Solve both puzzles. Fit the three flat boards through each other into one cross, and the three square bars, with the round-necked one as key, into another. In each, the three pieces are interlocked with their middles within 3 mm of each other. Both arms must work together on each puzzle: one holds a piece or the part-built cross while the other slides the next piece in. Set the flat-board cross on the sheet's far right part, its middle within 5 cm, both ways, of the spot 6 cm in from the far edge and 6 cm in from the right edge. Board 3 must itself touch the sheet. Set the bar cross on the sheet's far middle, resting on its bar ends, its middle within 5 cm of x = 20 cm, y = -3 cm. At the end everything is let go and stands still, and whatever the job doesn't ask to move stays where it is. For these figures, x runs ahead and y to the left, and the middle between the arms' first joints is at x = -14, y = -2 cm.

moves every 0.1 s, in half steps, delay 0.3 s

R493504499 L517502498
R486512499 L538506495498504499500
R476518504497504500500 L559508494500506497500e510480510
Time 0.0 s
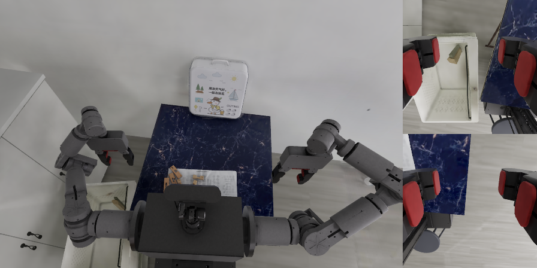C557 R612770357500600499600500494106e656664309 L390795393498600500600502497106e355730363

R470522509e464468509 L576512493500506497500e513476513
R457528508500504500500e453458510 L600516489500506497500
R449530512501506498500 L618518486500508497500
R443534513501508498500 L632520485498510496500
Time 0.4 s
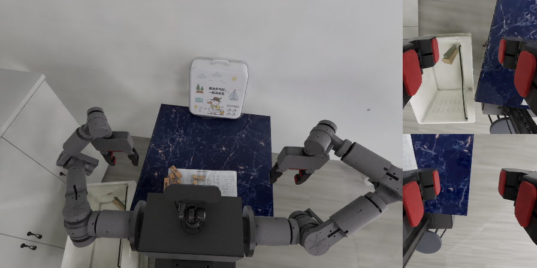C557 R607773357500600498600500493106e653662310 L400796392499600500600501496106e360729365

R440536513500508500500 L636520486498508496500e590502533
R440538513500508500500 L639520485500508497500e599506527
R440538513498508499500e440476538 L639518485500508497500
R439536514500506500500e437478536 L639520482501510496500
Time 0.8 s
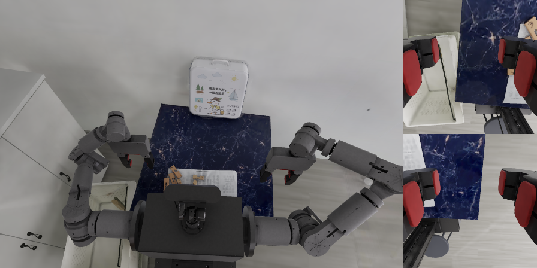C557 R595779360500600499599500487106e644656315 L425800390501600500600499491106e374729371

R439534517502508501500 L638520484501510496500
R440536516500508500500 L638520484500508497500e624526494
R442538514498508499500 L636520483498508496500e628526486
R443536513500508500500 L629522482498508496500
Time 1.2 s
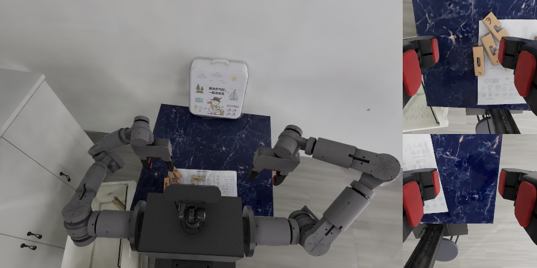C557 R581786363499600500598501481106e632653324 L456804387504600500599496485106e397731374

R444536511500506500500 L621522486500508497500
R453530510501506498500 L610524487
R462526508e451498522 L600524489e583498472
R475520505500502500500 L577520491e567500475
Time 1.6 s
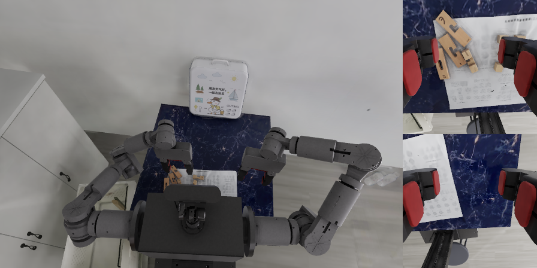C557 R570792365499600500597501476106e623653330 L479808385506600499598494482106e416732372

R483514504 L562518491
R492508504 L543514492
R496506502 L530508491
R500504500 L516506493
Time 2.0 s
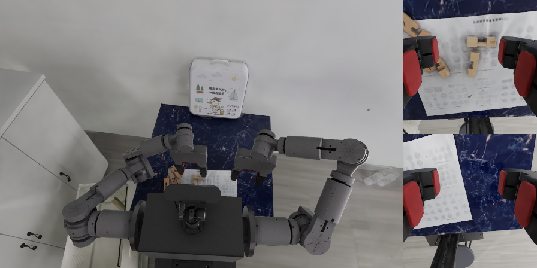C557 R565795367499600501597501475106e616652333 L494812385506600500598494481106e428729369

R502504501 L507502495
R502504501 L504500495
R500506500 L504502495
L504502495
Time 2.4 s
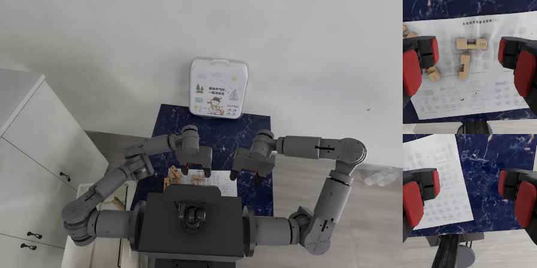C557 R564795367499600501597501474106e616653334 L498813384506600500598494481106e429724369

L504500495
hold
hold
hold
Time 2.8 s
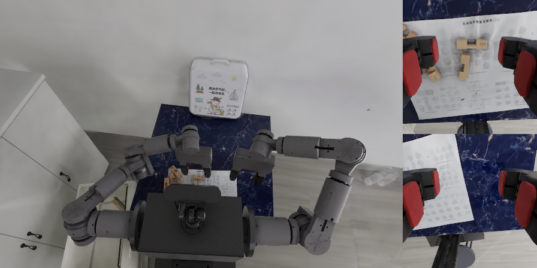C557 R564796367499600500597501474106e615653334 L498813384506600500598494481106e429724369

hold
L496514502
L493528505500498500500
L497542503
L499552502497498500500e506556487
L497548500e508556484
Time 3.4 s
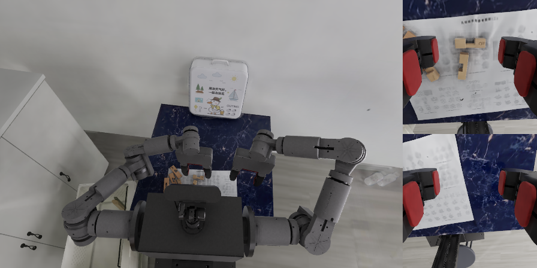C557 R564796367499600500597501474106e615653334 L499816383506600499598494480106e430727368

L494540501
L489526501500500503500
L479514503501500506500
L473506504502500507500
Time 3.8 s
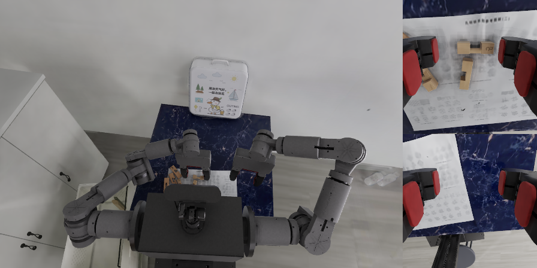C557 R564796367499600500597501474106e615653334 L497825384506600498598494482106e429734367

L472504503502500507500e504510495
L476502504501500506500e504510495
L483502502
L492502501
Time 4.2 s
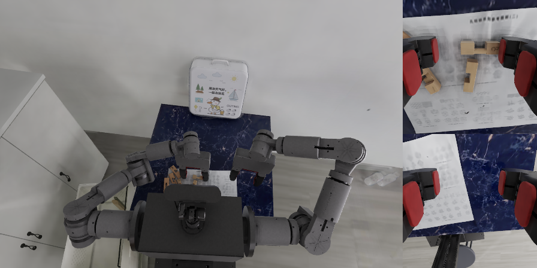C557 R564796367499600500597501474106e615653334 L493827385502600499598498481106e429736367

hold
hold
hold
hold
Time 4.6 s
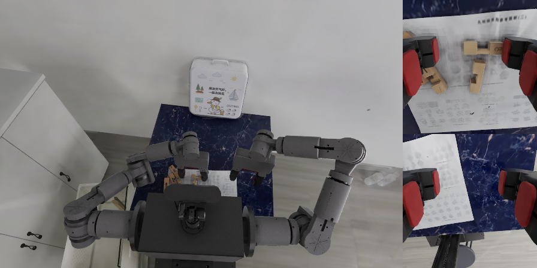C557 R564796367499600500597501474106e615653334 L492827385501600499598499481106e429736366

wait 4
L499502502500498503492
L499506502500498503492
L500504500502500501484
L504502501500500500484
L502502501500500500484
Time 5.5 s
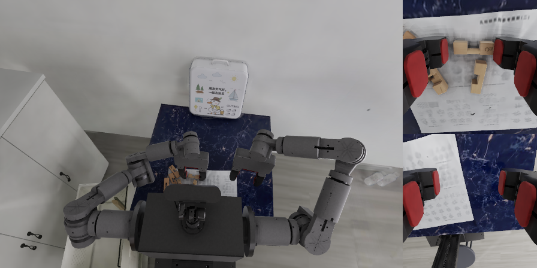C557 R564796367499600500597501474106e615653334 L491828385499600499598500482101e429736367

L500500503500500500484
L500500500500500500484
L500500500500500500484
L500500500500500500484
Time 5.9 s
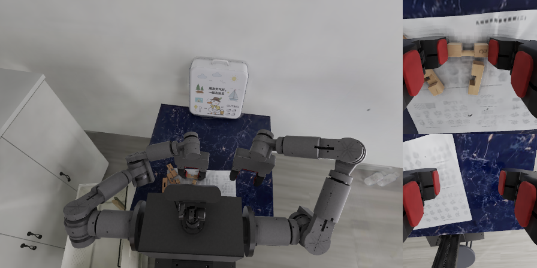C557 R564796367499600500597501474106e615653334 L492828385500600500598500482049e430736367

L500500500500500500484
L500500500500500500484
L500500500500500500484
L500500500500500500492
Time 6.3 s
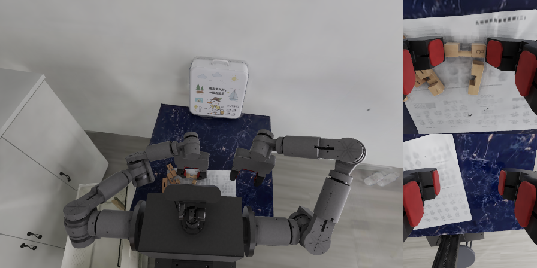C557 R564796367499600500597501474106e615653334 L492828385500600500598500482045e430736367

R483504502 L500494500500500500467
R466508503 L501488498500500503467
R442518507499502502500 L501474498502500501467
R423524512 L500464500
R401532517500500503500 L478456508503498500490
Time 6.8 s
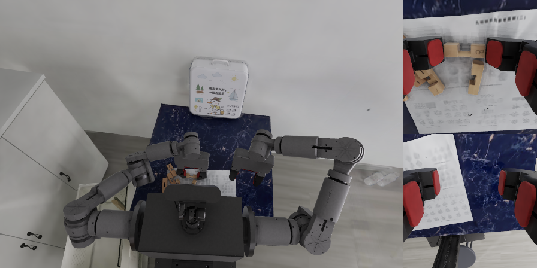C557 R561797367500600500597500474106e611654336 L491827385499600500598501482044e429734367

R387536518 L456452516506498499490
R382538517500500503500 L431454521511496499490e453532510
R384538515 L414456522514496499490e444548508
R382538517 L399460528515496497490
